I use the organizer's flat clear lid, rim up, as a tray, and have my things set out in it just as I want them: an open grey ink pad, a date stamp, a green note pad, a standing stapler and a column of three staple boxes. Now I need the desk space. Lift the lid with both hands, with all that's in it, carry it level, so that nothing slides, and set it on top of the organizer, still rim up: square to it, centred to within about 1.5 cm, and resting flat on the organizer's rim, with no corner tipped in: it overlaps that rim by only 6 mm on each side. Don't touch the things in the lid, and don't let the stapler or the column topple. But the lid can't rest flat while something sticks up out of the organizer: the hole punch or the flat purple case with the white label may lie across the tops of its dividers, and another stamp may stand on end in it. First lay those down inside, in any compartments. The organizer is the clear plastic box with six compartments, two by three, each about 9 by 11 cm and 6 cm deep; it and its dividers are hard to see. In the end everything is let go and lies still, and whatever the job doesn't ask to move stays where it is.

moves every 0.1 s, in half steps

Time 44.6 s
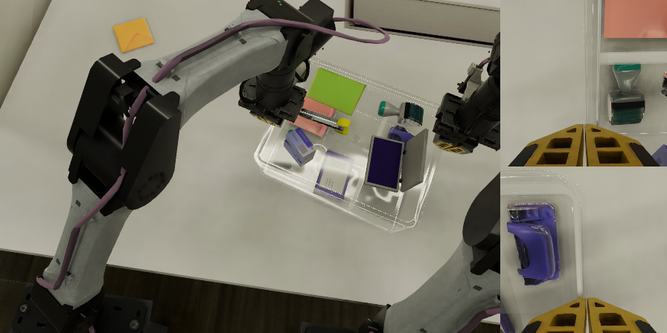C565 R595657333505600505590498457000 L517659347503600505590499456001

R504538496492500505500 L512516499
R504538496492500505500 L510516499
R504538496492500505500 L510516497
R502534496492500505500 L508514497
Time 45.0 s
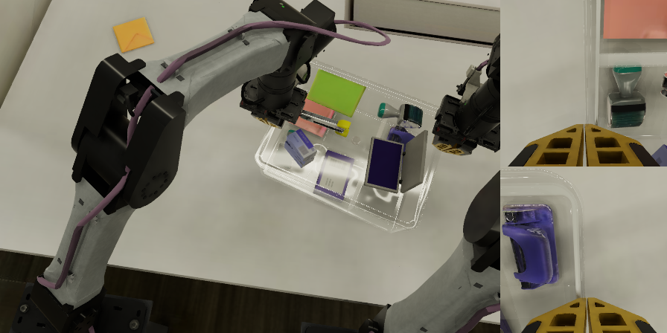C565 R596659333504600504590498457000 L517661347502600504590500456001

R500524496492500505500 L506506499
R498512496 L506498501
R499504494 L506494503
R500500496 L508494503
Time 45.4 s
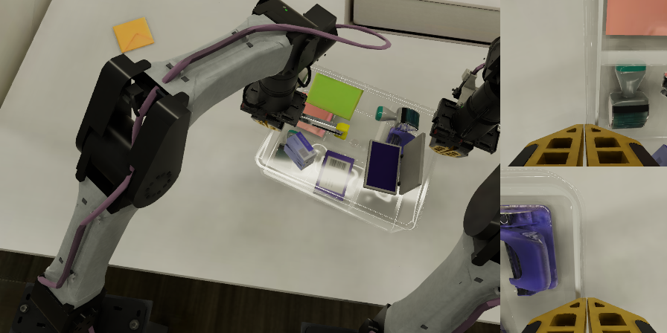C565 R596662334502600503591499458000 L517662346500600503590501457000

R500498496 L508494503
R500498496 L506496503
R500498496 L506496501
R500498496 L504496502
R500498496 L504496502
R500498496 L504496502
R500498496 L504496502
R500498496 L504496502
L504496504
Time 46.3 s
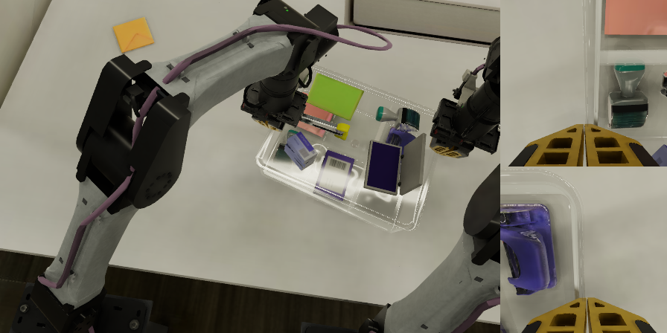C565 R596662333502600502590499457000 L517662346500600503590501457000

L504496504
L504496502
L502498502
L502498502
L502498502
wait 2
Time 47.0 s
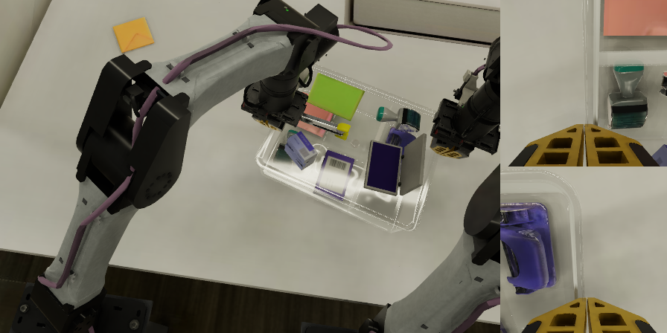C565 R596661333502600501590498457000 L517662346500600504590501456000

R498500500502500500523 L502498502502500498523
R498500500502500500523 L502498500502500498523
R498500502502498500517 L498498500500496500516
R506500499500494496500 L474500504496490504500
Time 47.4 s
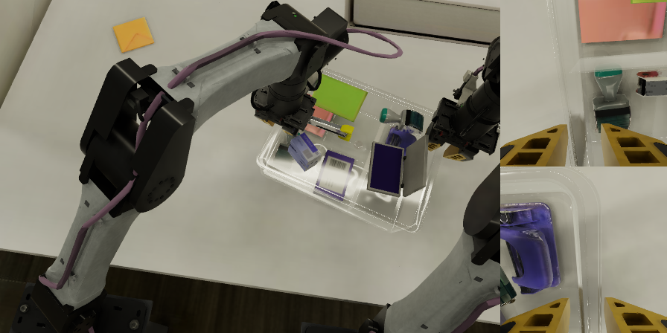C565 R595661333501600501589500454023 L522662346504600506587500451023

R506500499502494496500 L471500507496488504500
R506500499502494496500 L474500502496490504500
R506490499 L476490502496490504500
R506480499 L478482502499492506500
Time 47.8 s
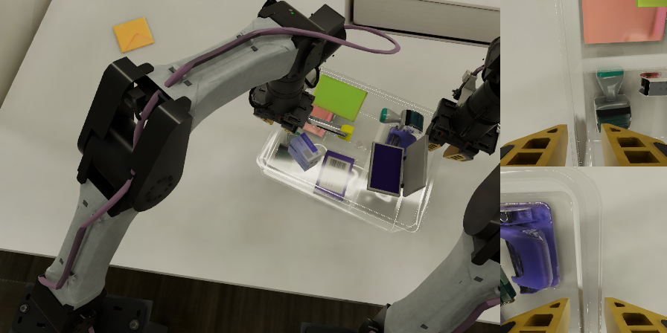C565 R595662333501600501590500455023 L521661346504600505588499453023

R510458499 L476462500499494506500
R514436499 L478444502499496506500
R528422499 L468434505499496506500
R536420495 L454434504499496506500
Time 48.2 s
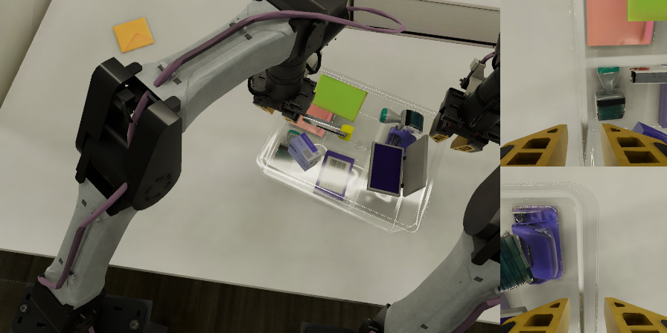C565 R596654335502600503590500457023 L520652348506600507589498455023

R535436487 L450454499495498509500
R532454481 L453466494495500509500
R520478480492500501500 L469482495497502508500
R512494483492500501500 L479492494497502508500
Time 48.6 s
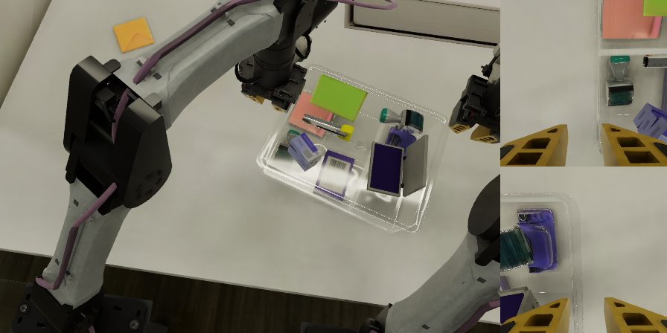C565 R599646334503600504590500457023 L515647348504600506590499456023

R511502489494500501500 L485498495497502506500
R511506491 L488500499499502506500
R514504495 L490502499499502506500
R514506495 L490502499499502506500
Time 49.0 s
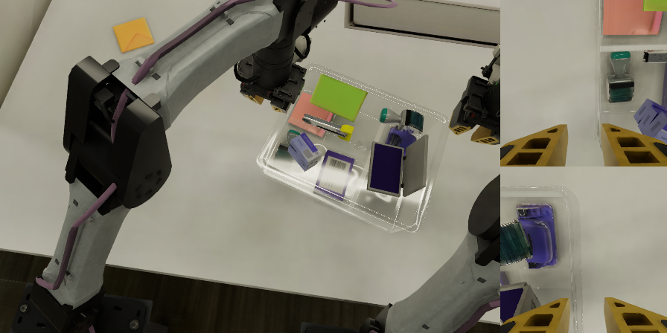C565 R599646333502600503590500457023 L515646347504600505590499456023

R512504497 L490504501
R510502499 L492506501
R504498500 L494508503
L496506502
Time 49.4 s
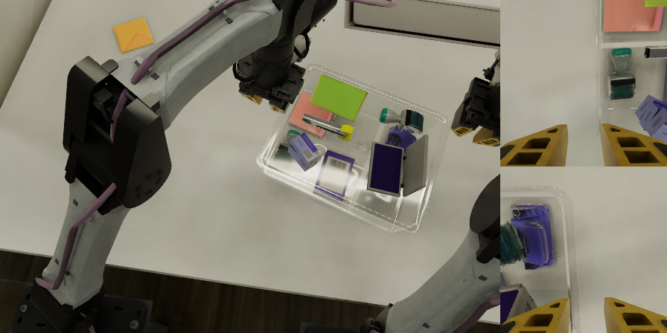C565 R600647333502600502590500457023 L514646347503600505589499455023

L496506502
L498506502
L500506502
L500506502
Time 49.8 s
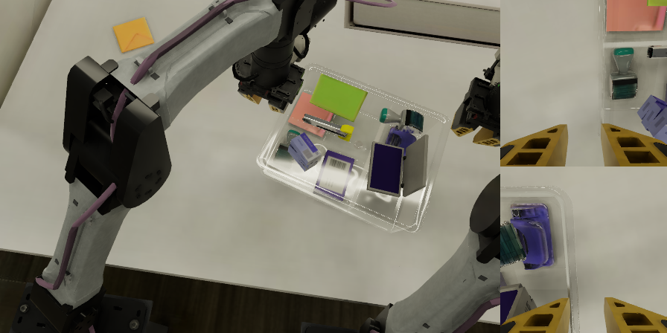C565 R600647333502600502590499457023 L514646347502600505589500455023

L500506502
L500506502
L502506502
L502506502
L502506500
L500506500
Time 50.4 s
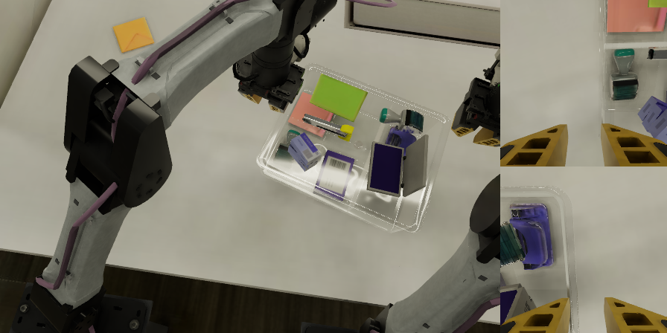C565 R601647333502600502590499457023 L514646347502600505589500455023

L500504500
hold
hold
hold
hold
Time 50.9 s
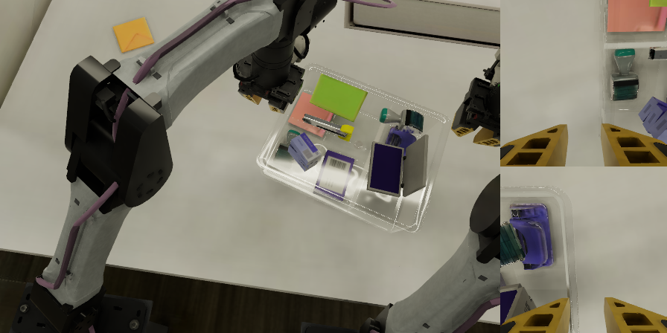C565 R601647333502600502590499457023 L514646347502600505589500455023

hold
hold
hold
hold
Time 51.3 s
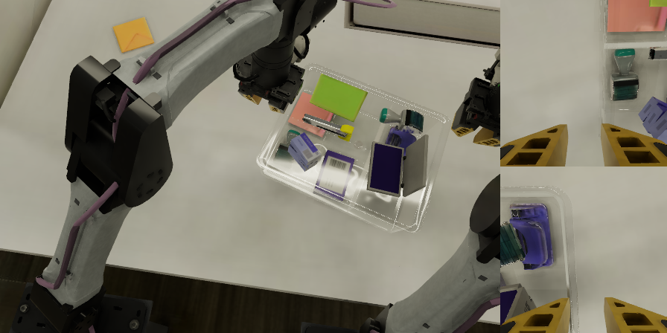C565 R601647333502600502590499457023 L514646347502600505589500455023

hold
hold
hold
hold
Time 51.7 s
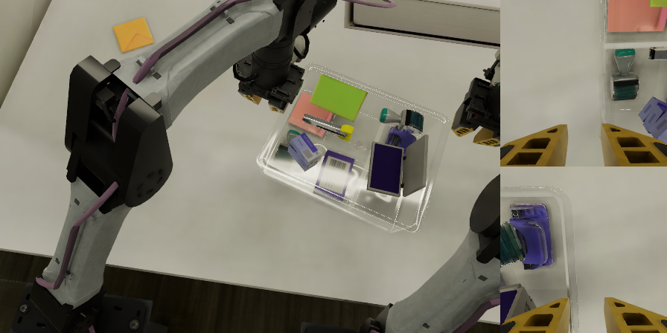C565 R601647333502600502590499457023 L514646347502600505589500455023

hold
hold
hold
